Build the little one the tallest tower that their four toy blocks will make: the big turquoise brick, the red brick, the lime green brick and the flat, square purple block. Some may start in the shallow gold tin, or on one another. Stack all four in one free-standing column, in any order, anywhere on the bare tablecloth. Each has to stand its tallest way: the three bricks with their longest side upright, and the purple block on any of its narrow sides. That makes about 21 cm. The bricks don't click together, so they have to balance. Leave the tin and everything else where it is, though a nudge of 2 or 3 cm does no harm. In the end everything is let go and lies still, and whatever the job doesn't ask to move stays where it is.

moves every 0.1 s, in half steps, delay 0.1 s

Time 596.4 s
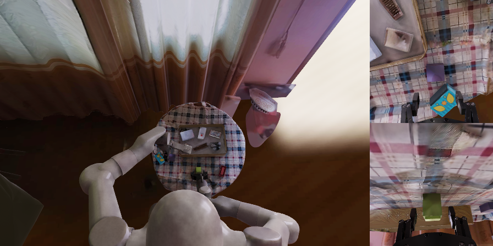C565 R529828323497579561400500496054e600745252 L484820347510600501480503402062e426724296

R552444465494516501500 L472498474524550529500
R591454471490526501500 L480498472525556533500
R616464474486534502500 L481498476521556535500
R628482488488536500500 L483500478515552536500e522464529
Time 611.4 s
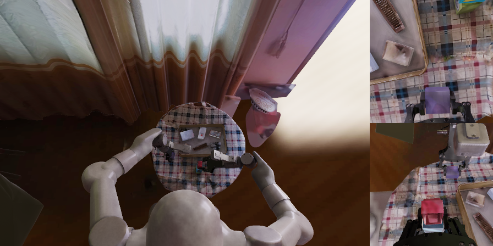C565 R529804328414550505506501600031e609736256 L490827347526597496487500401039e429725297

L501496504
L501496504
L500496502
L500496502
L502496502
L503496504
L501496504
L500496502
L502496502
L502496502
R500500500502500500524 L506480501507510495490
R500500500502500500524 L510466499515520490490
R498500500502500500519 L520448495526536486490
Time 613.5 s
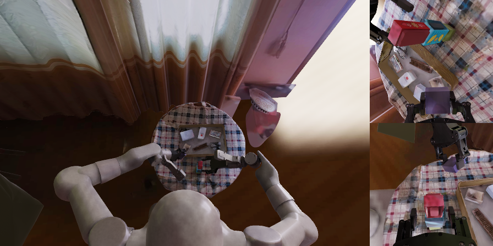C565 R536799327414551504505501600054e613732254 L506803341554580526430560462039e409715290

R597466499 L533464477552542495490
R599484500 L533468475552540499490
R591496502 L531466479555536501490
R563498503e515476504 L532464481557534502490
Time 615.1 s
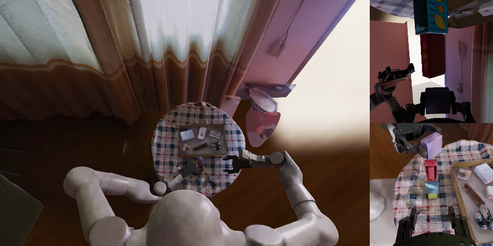C565 R561795326414551504506501600054e622722253 L530788329577526559439499580039e416723291

R496496503e503492506 L500506500
R496498503e503492506
R501498504
R499496504
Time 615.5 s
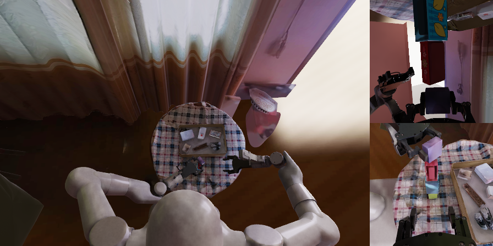C565 R561795326414551504506501600054e622721254 L529789329577526559439499580039e416724291

R497496505
R496496503
R496496503
R496496503
R496496503
R496496503
R498498502
hold
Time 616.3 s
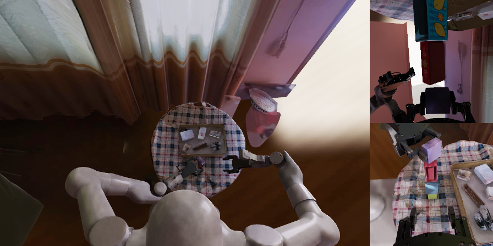C565 R560795326414551504506501600054e622721254 L530789329577526559439500580039e416724291

hold
L500504498
L501508496
L503512492
L501516492
L499516494
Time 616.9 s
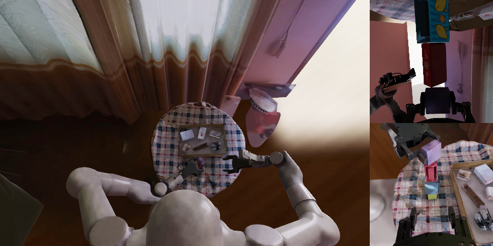C565 R560795326414551504506501600054e622721254 L530791329577525559439500580039e417725291

L499516496
L499512496
L499510494
L499506494
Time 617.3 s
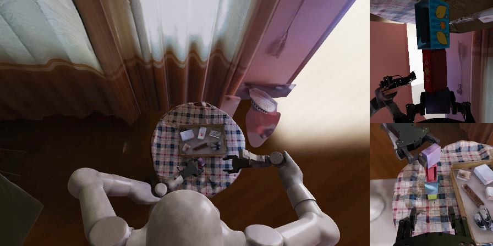C565 R560795326414551505506500600054e622721254 L530793329577525559439499579039e418726290

L499504496
L499504496
L499504496
L499504496
L499504496
L499504496
L499502496
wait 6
L498502500500500500524
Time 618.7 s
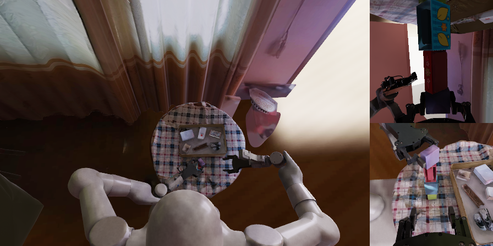C565 R560795326414551505506500600054e622721254 L530793328577526559439500580039e418726290

L498502500500500500524
L498500502500500500519
L500498502500500500505
hold
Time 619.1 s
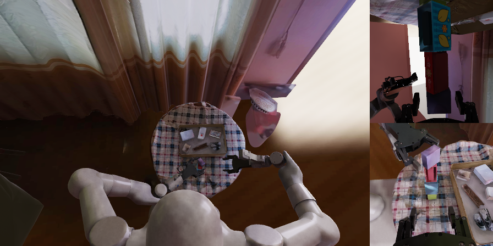C565 R560795326414551505506500600054e622721254 L530793328577526558440500580062e418726290

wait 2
L494494497
L485488492
L471480482
L462474475
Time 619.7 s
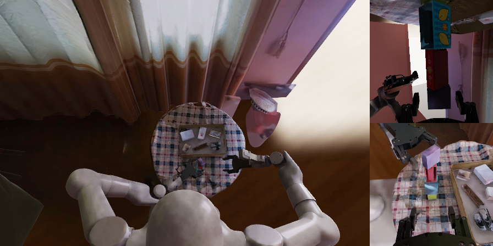C565 R560795326414551505506500600054e622721254 L527791325577526558440500580062e414724289

L456472472
L455470470
L467478478
L478486487
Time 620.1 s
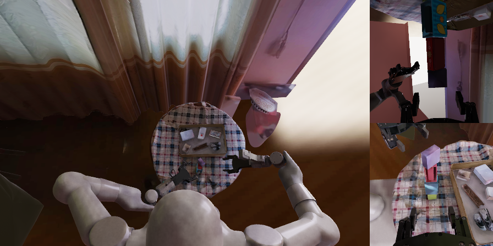C565 R560795326414551505506500600054e622721254 L519786319577526558440500580062e407720286

L489492495
L496496501
L498496502
hold
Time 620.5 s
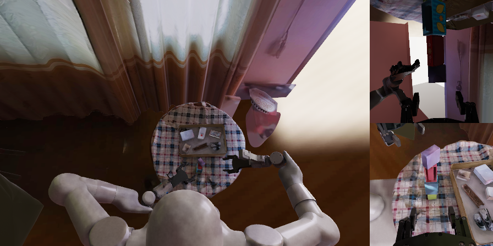C565 R560795326414551505506500600054e622721254 L518785319577526558440500580062e405719285

hold
hold
hold
hold
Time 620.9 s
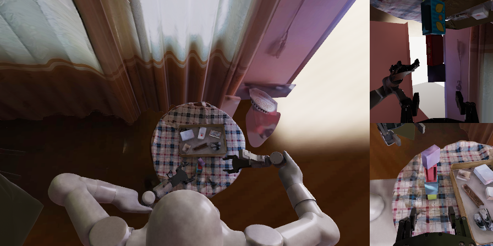C565 R560795326414551505506500600054e622721254 L518785319577526558440500580062e405719285

hold
hold
hold
hold
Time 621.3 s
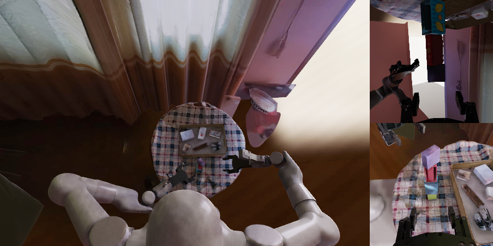C565 R560795326414551505506500600054e622721254 L518785319577526558440500580062e405719285

hold
hold
hold
hold
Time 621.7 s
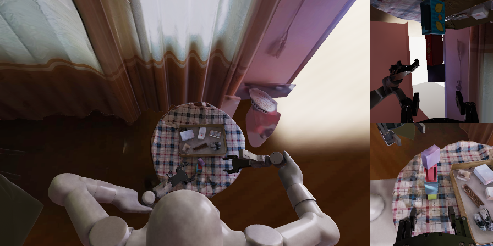C565 R560795326414551505506500600054e622721254 L518785319577526558440500580062e405719285

done
